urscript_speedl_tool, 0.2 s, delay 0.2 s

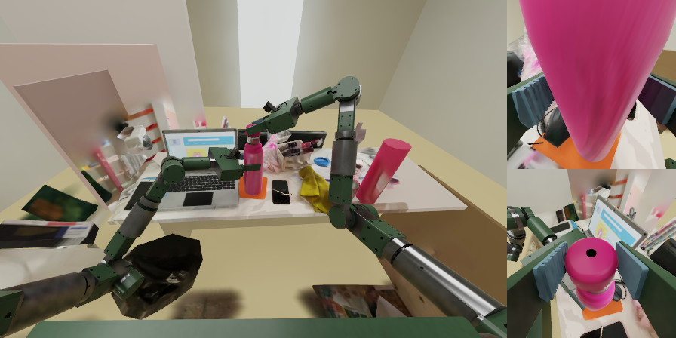R 1 238 540, -82 50 28, 32 0 95, 49. L -2 377 544, 87 25 43, 44 0 -90, 74. Base. Head 0 38. Camera 535, 0 60 80, 100 -1 0

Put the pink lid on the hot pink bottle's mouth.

speedl(in_tool([-0.013, 0.011, 0.006, 0.00, 0.00, 0.00]), a=5) # right
rq_move(233) # right
speedl(in_tool([0.000, 0.000, 0.000, 0.00, 0.00, 0.00]), a=5) # left
rq_move(158) # left
set_base([0.000, 0.000, 0.00])
set_head([0.00, 0.00])
